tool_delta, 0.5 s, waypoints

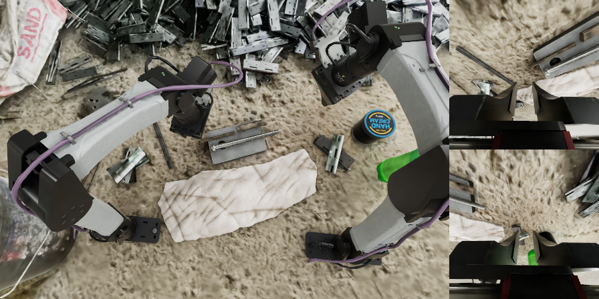R 267 585 317, -16 96 23, 82 0 57, 31. L -120 626 227, 3 99 13, 95 1 -32, 34. Camera 716, -4 96 28, 100 4 0

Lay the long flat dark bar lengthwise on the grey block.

R500500500500500500499 L474383521514507415501
